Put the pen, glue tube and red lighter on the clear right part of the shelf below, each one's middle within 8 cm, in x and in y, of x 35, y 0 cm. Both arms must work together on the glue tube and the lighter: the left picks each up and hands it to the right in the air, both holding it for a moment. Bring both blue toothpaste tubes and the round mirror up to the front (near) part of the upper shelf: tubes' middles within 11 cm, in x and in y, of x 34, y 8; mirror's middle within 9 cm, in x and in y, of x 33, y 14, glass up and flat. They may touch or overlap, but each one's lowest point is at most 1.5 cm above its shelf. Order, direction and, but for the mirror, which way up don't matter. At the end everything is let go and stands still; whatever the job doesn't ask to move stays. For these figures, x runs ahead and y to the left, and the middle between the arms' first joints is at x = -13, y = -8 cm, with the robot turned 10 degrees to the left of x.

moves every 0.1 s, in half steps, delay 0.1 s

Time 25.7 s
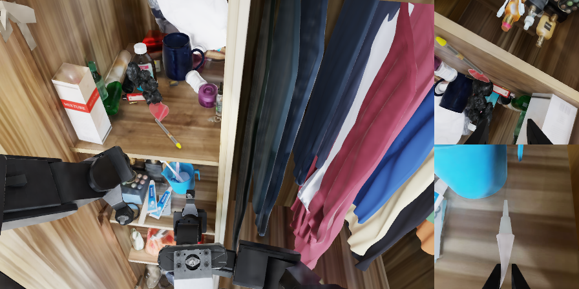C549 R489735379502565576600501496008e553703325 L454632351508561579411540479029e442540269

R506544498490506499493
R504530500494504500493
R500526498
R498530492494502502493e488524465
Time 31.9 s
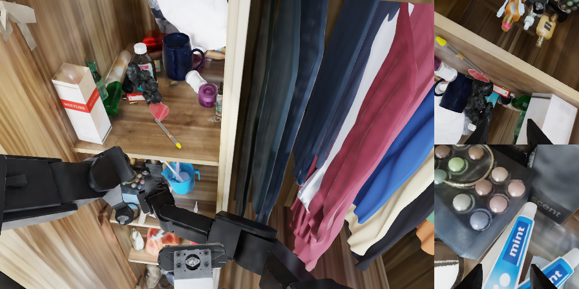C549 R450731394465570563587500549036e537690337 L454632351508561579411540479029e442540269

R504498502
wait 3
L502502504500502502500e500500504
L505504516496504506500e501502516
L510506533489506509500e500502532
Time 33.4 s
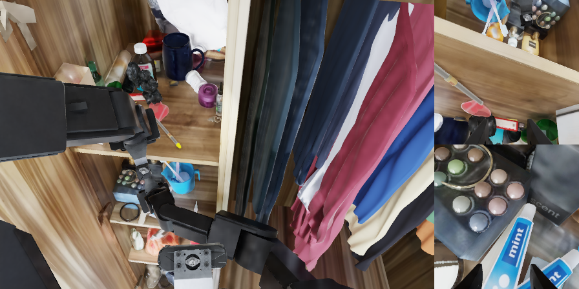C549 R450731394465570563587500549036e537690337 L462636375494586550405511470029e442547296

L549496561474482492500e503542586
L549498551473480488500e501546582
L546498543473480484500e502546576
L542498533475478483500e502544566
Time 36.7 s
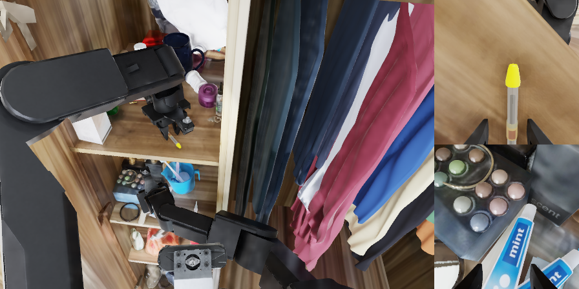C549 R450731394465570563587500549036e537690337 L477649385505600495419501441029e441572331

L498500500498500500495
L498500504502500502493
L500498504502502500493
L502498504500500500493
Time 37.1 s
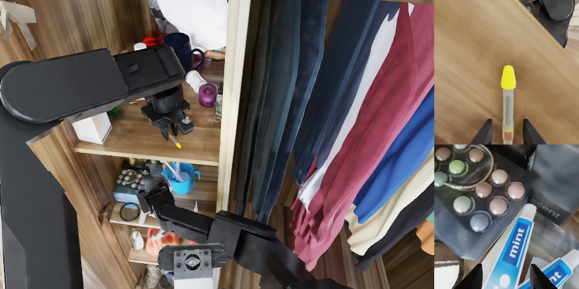C549 R450731394465570563587500549036e537690337 L476649385504600495419500441020e441572331

L500500502500500500493
L502498502500500500493
L500498502500500498494
L500500502500500500495
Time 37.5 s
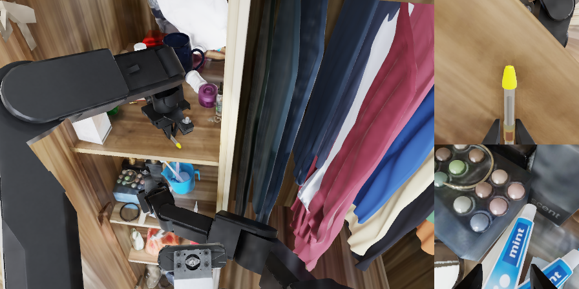C549 R450731394465570563587500549036e537690337 L477649385504600494419500441009e441572331

L498500502500500500495
L498500502500500500495
L500500500500500500495
L500500500500500500495
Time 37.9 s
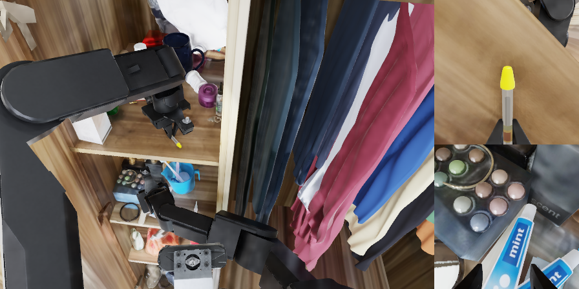C549 R450731394465570563587500549036e537690337 L477649385504600494419500442007e441572331

L500500500500500500506
hold
hold
hold
L498500500502500500500e498496498
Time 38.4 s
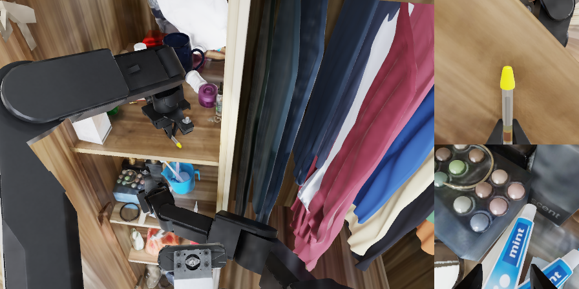C549 R450731394465570563587500549036e537690337 L477649385504600494419500442007e441571331

L494496500508506502500e499486488
L486488497514512505500e500470474
L475484490519518509500e500456458
L469476484523522511500e501446444
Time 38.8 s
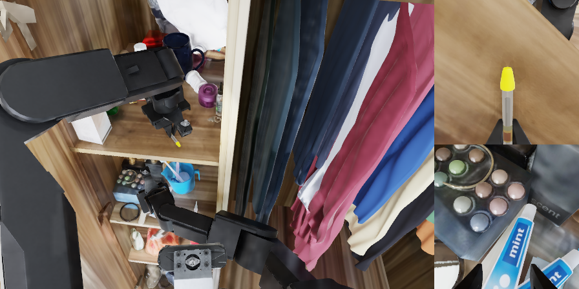C549 R450731394465570563587500549036e537690337 L475648386502600504414504449007e442567326

L461472476525522512500e500440432
L456472467525522510500e499436422
L448476457525520510500e497436412
L445478445524518505500e498440404
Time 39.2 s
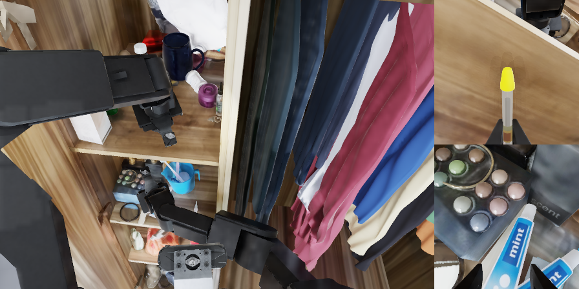C549 R450731394465570563587500549036e537690337 L469642383499597526406508466007e443555312

L444480431522514499500e496444398
L444482423520508495500e496450394
L449484417519506491500e496458394
L457488413519500487500e496466396
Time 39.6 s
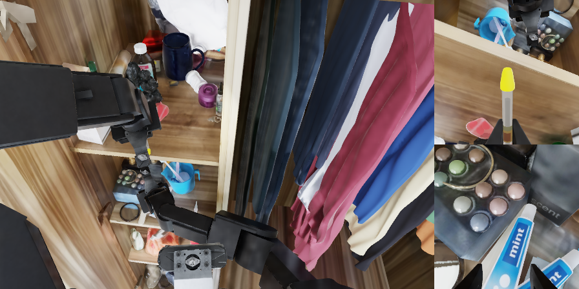C549 R450731394465570563587500549036e537690337 L461637372506590543404517478007e443546293

L461488414519496485500e494474399
L473488416517496481500e493480407
L478490425513494481500e493486419
L484492437511492483500e494492434
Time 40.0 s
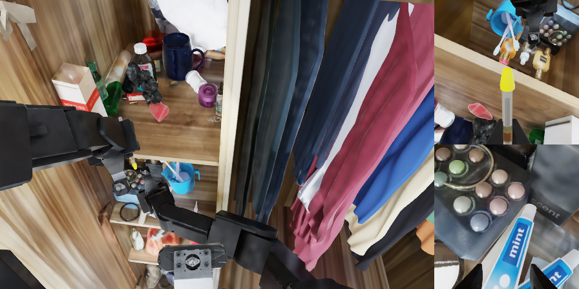C549 R450731394465570563587500549036e537690337 L456633358516581556407532480007e444541276

L491494453509492484500e493496449
L494498470507496490500e494498468
L497498484502498494500e493500484
L498498492
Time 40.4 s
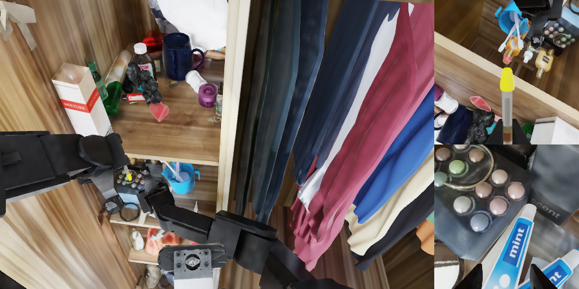C549 R450731394465570563587500549036e537690337 L455633352520578560410539479007e443540269

L500496498
L500496498
L500496498
L500496498
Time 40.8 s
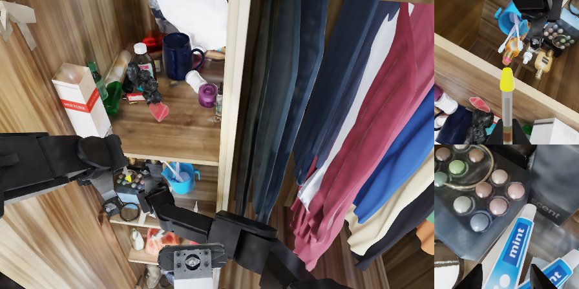C549 R450731394465570563587500549036e537690337 L455633351520577560410539479007e443540268

hold
hold
hold
R500516508498504502500
R499534516496508502500
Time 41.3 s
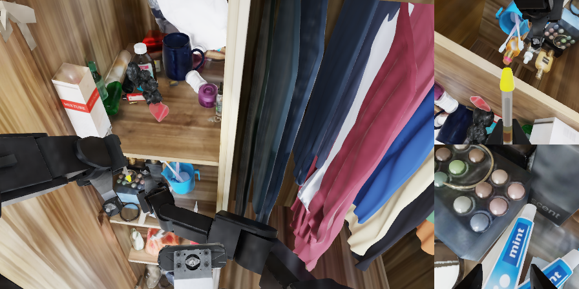C549 R450730394464568563587501549036e536690337 L455633351520577560411540479007e443540268

R501548518492512500505
R495546514492512500505
R482528497494506502500
R481526491494502502500
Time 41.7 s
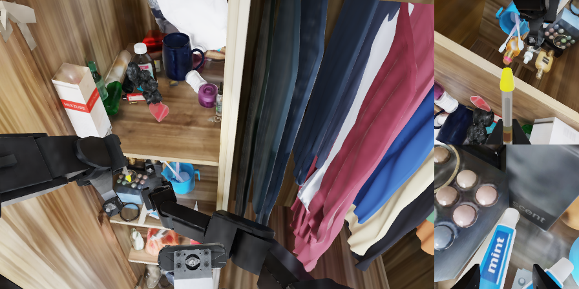C549 R452736400469569565590500543040e534690337 L455633351521577560411540479007e443540268

R486530493e480498499
R490530491494502500500e482496499
R488522495
R482516497
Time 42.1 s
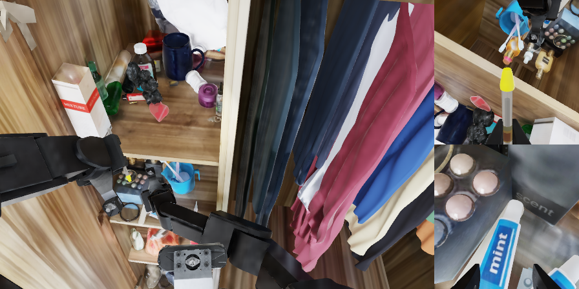C549 R452740400469570564591501542040e533690337 L455633351521577560411540479007e443540268

R482516497
R480516495
R482518497
R486522497
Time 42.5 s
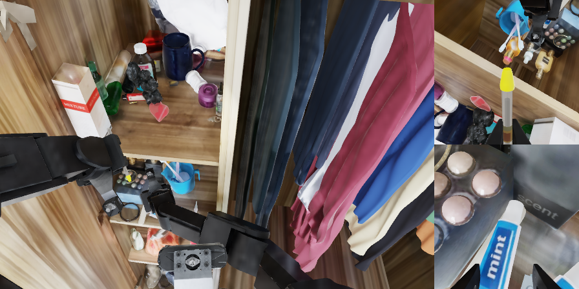C549 R451741401468569565590501543040e531690337 L455632351521577560411540479007e443540268

R492522496
R498520494494502498500
R500518494494502498500
R500520494494502498500
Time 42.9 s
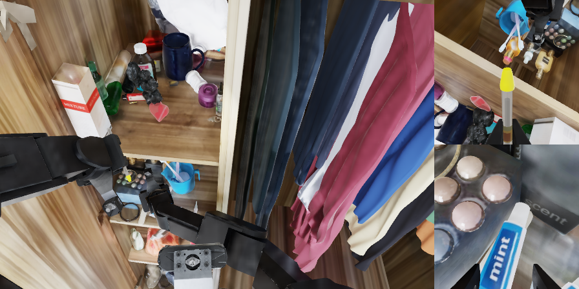C549 R449742401467569565590501544040e530689337 L455632351521577560411540479007e443540268

R500520494494502498500
R500520494494502498500
R500520494494502498500
R500520494494502498500
R506518494494502498500
R512518493494504498500
R510516493
R508510494
R516510495
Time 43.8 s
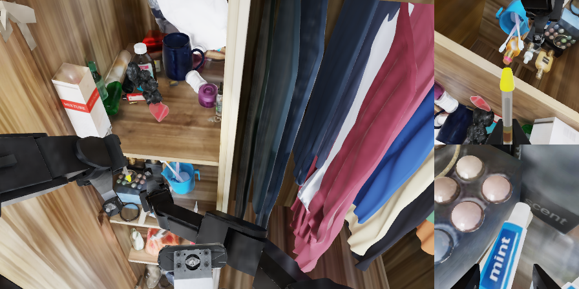C549 R450742401468570564590501544040e530689337 L455632351521577560411540479007e443540268

R516510497
R512510497
R504510494
R504510494
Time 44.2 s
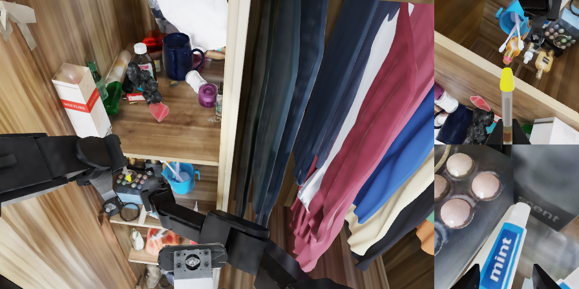C549 R451742401468570564590501543040e531689337 L455632351521577560411540479007e443540268

R504510494
R504510494
R502510494
R502510494
R502510494
R502510494
R502510494
R502508494
R502508494
R502508496
R502508498
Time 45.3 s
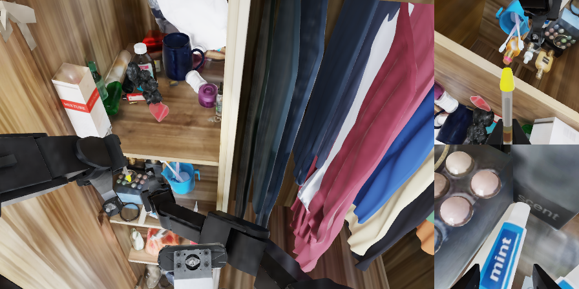C549 R451742401468570564590502543040e531690337 L455632351521577560411540479007e443540268

R504508498
R504506498
R502506498
R500496498
R498486498
R494480498500498500505
R490476499502498500505
R484480503
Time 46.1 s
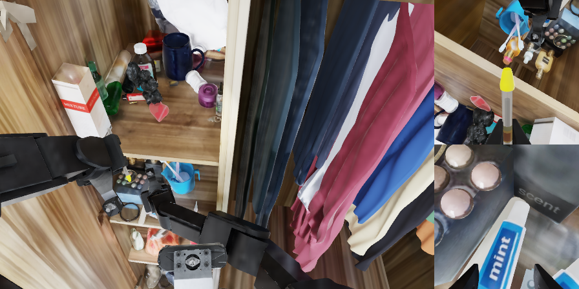C549 R452742399470573562591502542044e532690337 L455632351521577560411540479007e443540268

R476482505506496502500
R476488505506496502500
R482496507
R484494505e483484509
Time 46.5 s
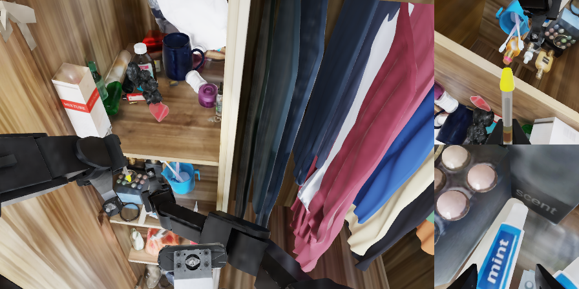C549 R452742400469571563591502542044e532689337 L455632351521577560411540479007e443540268

R484492501e485484509
R486492501
R488492503
R488492503
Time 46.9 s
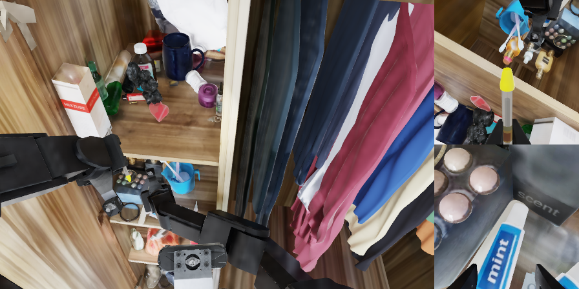C549 R451742400468571563591503542044e531689337 L455632351521577560411540479007e443540268

R488492503
R488492503
R488492503
R488492503502498498494
R488492503502498498494
R488492503
R490492505
R490492505
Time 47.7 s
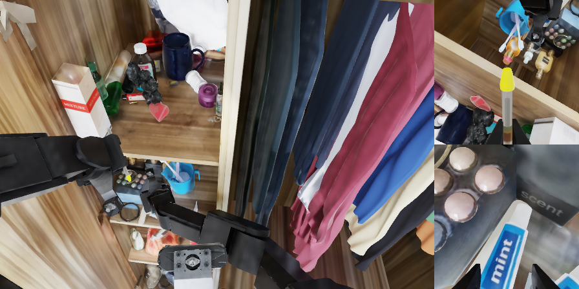C549 R451742400468571563590503543039e531689337 L455632351521577560411540479007e443540268

R490492505
R491484514508502500500
R493476522514506501500
R492470526518506503500
R483464525522502507500
R477474515512498505500
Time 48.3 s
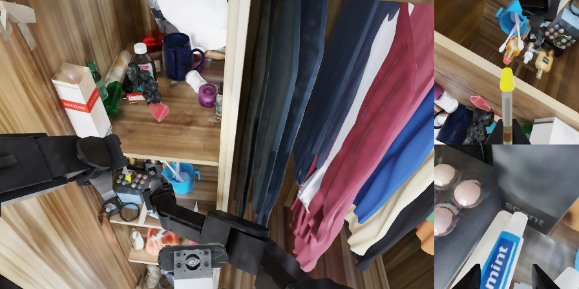C549 R453740404469563571592501539039e531689337 L455632351521577560411540479007e443540268

R476488507500496500500
R476484507
R475482511
R475482511502496500500
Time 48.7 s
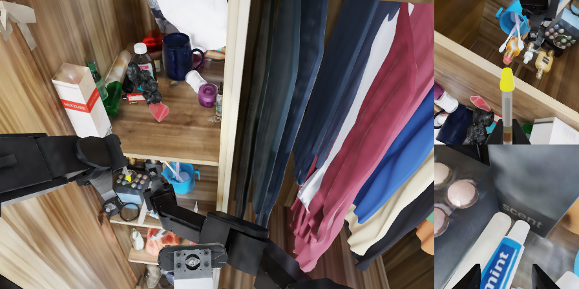C549 R453742404470564570592500540039e531689337 L455632351521577560411540479007e443540268

R479484511e483474517
R483482513e485474517
R487482513506496496500
R487478513506498498500
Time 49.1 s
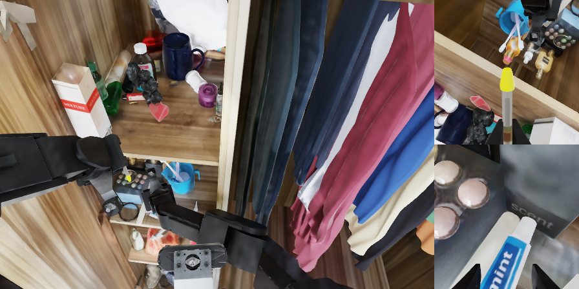C549 R451743403468565569591501541039e530688338 L455632351521577560411540479007e443540268

R489480513
R487480513
R487480511
R489482509
R490482507
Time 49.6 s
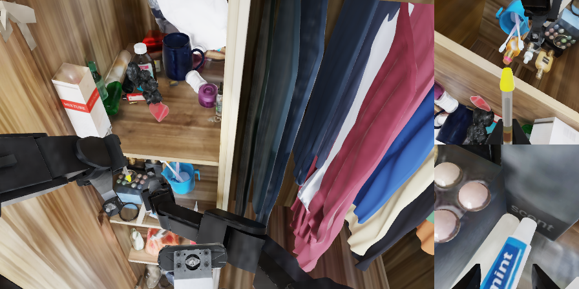C549 R451742404469565569591500541039e529687338 L455632351521577560411540479007e443540268

R490484505
R488486501
R490492499
R494496500
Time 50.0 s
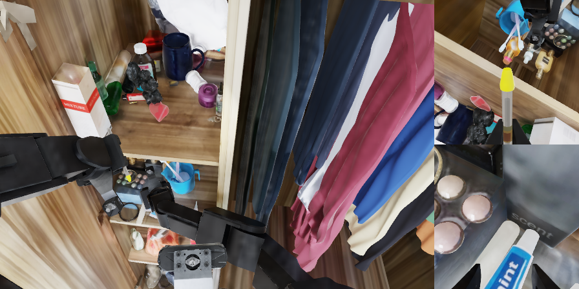C549 R450741405469565569591500541039e529686339 L455632351521577560411540479007e443540268

hold
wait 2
R506494494500506502500
R515492491502514502500
R511486477502516508500
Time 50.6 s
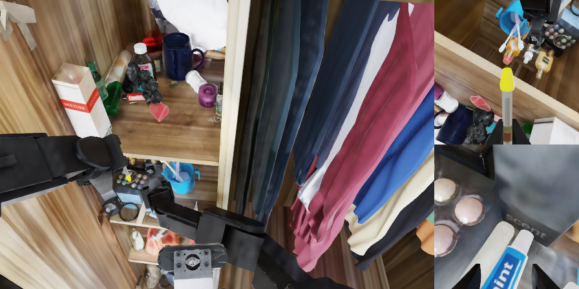C549 R453739406474564572593498536039e528687338 L455632351521577560411540479007e443540268

R510484467499516510500
R515488455497518512519
R519484453497520512519
R521478453499520514510
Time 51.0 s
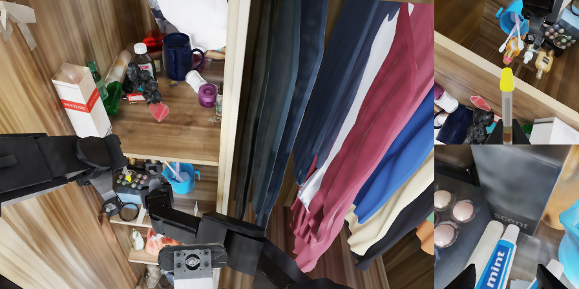C549 R454734401480561576597502523051e529689336 L455632351521577560411540479007e443540268

R525474455499520516500
R525478455497516516500e525520487
R522478459497514514500e523516491
R517494477500508508500
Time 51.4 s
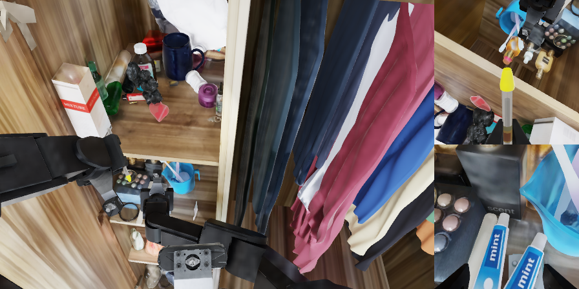C549 R459727394487560579599512507056e530693333 L455632351521577560411540479007e443540268

R509512488
R515532491496504504500
R518530495496506502500
R516528495494506500500
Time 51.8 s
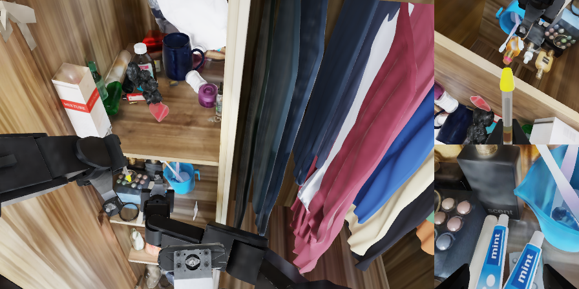C549 R458727393486558580599514506056e531694332 L455632351521577560411540479007e443540268

R514524495496504500500
R514522495
R512522493494502500500
R512522493494502500500
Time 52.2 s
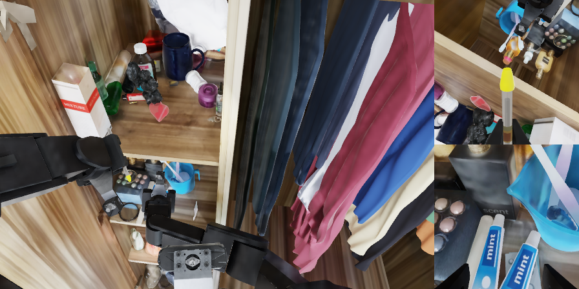C549 R459727393487558581599514506056e531695332 L455632351521577560411540479007e443540268

R512518493
R510516495
R506508496
R506504500
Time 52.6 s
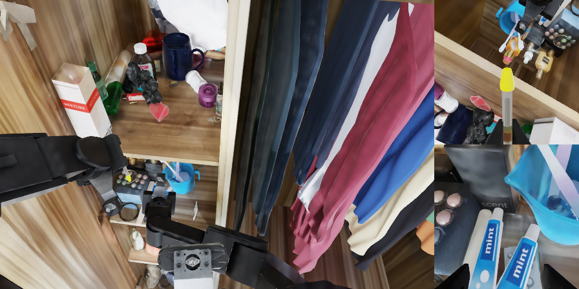C549 R459729392487559580599514505056e531696331 L455632351521577560411540479007e443540268

R506504500
R506504500
R506504500
hold
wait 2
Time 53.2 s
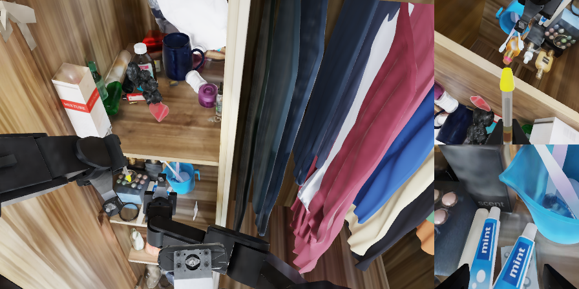C549 R460730392488560579599514504056e532696331 L455632351521577560411540479007e443540268

hold
R503514510
R507530520
R515544525498504498493
R513546523498504496493
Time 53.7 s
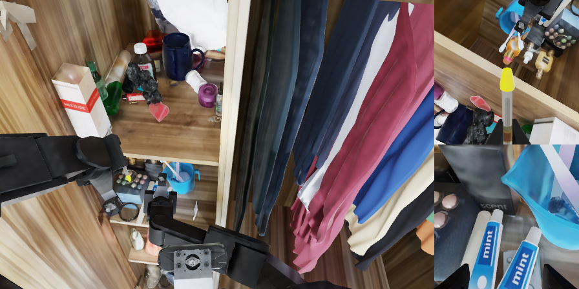C549 R461733396486559580599516506054e532697330 L455632351521577560411540479006e443540268

R503528512
R498520506
R488516503
R488514501
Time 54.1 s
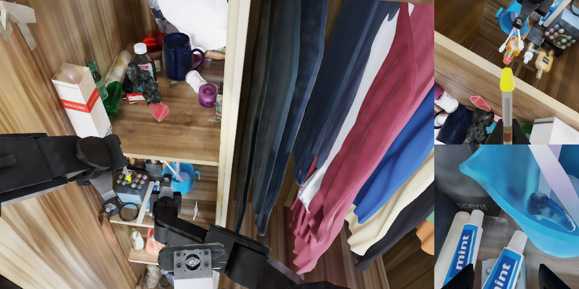C549 R464739399488559580599514504050e532697330 L455632351521577560411540479006e443540268

R484512497e484490507
R478508499e482488507
R480498507
R483500509
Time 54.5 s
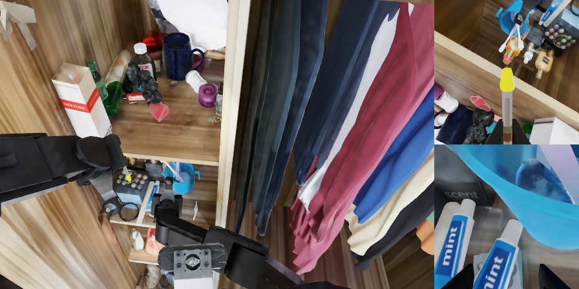C549 R464743398488560579599515503050e532697329 L455632351521577560411540479006e443540268

R488506507
R492510508
R496508508
R498506504
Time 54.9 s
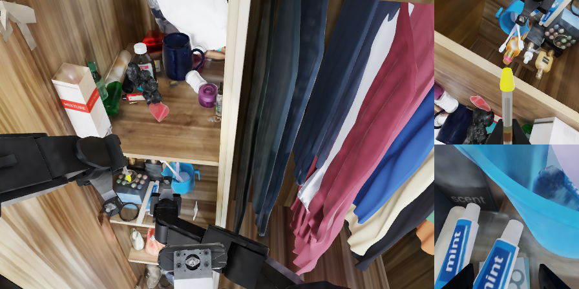C549 R462743400487558580599515505050e531697329 L455632351521577560411540479006e443540268

R498506502
R498506502
R498504502
R498504502
R496504502
R496504502
R496504502
R496504502498502498483
R496504502498502498483
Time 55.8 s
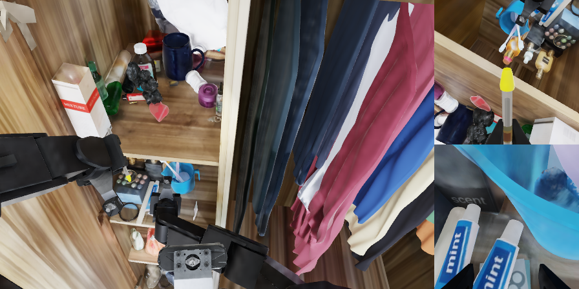C549 R462742400486558580599516506041e531697329 L455632351521577560411540479006e443540268

R500506502498502496492
R504508502
R504506502
R504506502
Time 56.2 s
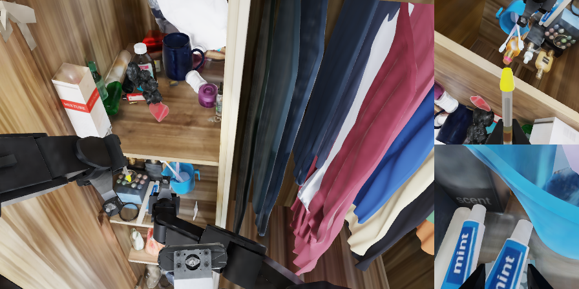C549 R461742400487559580599515505032e530697329 L455632351521577560411540479006e443540268

R506502502500500498500
R508496500502500500500
R502488498
R502484498504502502500
R502486500504502502512
R496488498502498502512
R494488500502498502507
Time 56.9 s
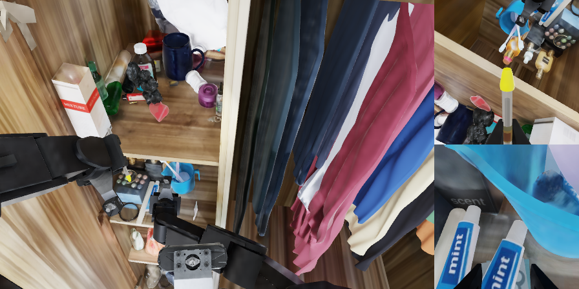C549 R462742399488559580599515503042e530697329 L455632351521577560411540479006e443540268

R494486500
R494488500
R494486500
R496490500
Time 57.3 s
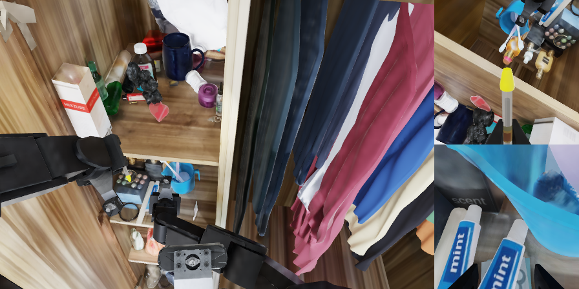C549 R462741399488559580599516504043e530697329 L455632351521577560411540479006e443540268

R498494502
hold
hold
R500504504502498498500
R500510506
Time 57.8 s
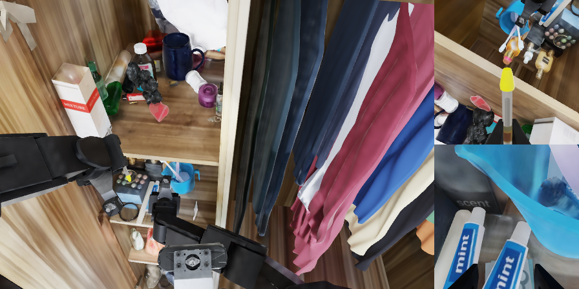C549 R461741399487558581599516504043e530697329 L455632351521577560411540479006e443540268

R504512504
R508520504498500496500
R506524504498498498500
R508522504
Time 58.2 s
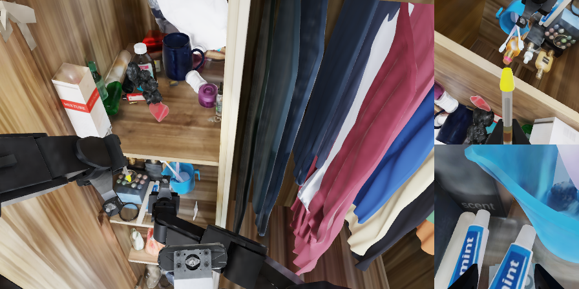C549 R460741400484556581598517507043e530697329 L455632351521577560411540479006e443540268

R512522503
R510526501494500496500e501492510
R510524499494500496500e501492510
R512512507500500494500
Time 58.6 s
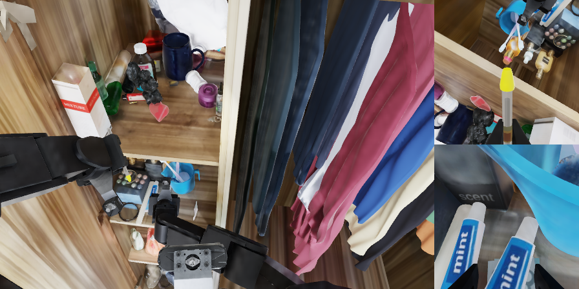C549 R460744399484558580598517508043e531697330 L455632351521577560411540479006e443540268

R512508509
R512508509
R512508509
R512508509
R510508507
R508508502
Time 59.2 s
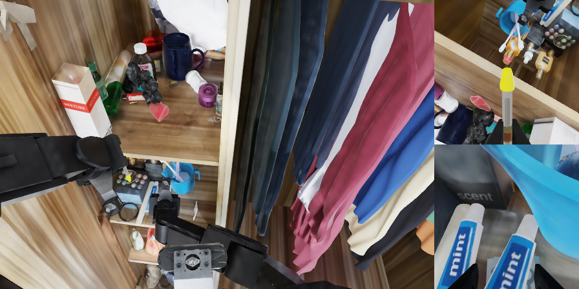C549 R461744400484558580598516508043e531696330 L455632351521577560411540479006e443540268

R504506500
R504506500
R504506500498500498495
R502506500498500498495
R502506498500500500493
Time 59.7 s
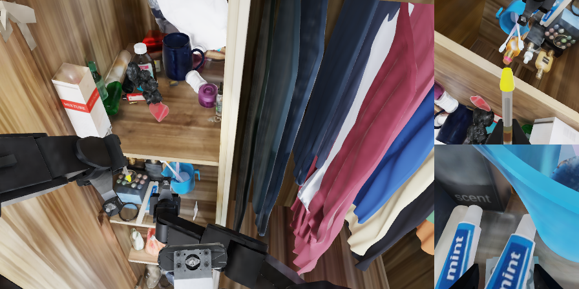C549 R461744401485558580599515508039e531696330 L455632351521577560411540479006e443540268

R500506496500500500493
R500504498498500500493
R498502498498500500493
R498502498500500500493
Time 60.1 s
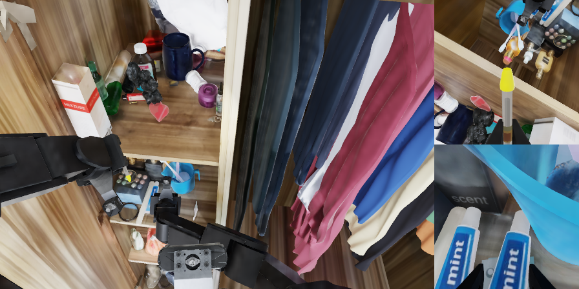C549 R462744401485558580599515507030e531696331 L455632351521577560411540479006e443540268

R496500498500500502493
R496500496500500500495
R498500496500500500495
R496500496500498502507
